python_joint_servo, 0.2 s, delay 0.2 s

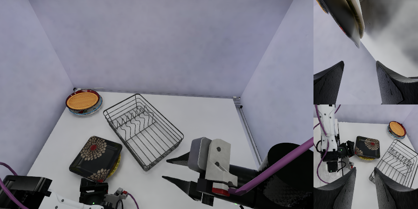R joints 81 53 97 -55 6 -13, 61 -84 457, 26 95 -19, 95 -21 24, 30. L joints -92 92 34 -72 -51 -26, 120 239 69, 78 38 -49, -56 11 -82, 55. Camera -71 -63 800, 68 3 -74, 6 -100 1
right.servo_j([1.414, 0.921, 1.686, -0.958, 0.109, -0.219])
right.gripper.move(0.030)
left.servo_j([-1.614, 1.613, 0.601, -1.253, -0.885, -0.460])
left.gripper.move(0.055)

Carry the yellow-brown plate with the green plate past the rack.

right.servo_j([1.410, 0.953, 1.706, -0.909, 0.089, -0.225])
left.servo_j([-1.586, 1.596, 0.586, -1.192, -0.988, -0.434])
left.gripper.move(0.056)
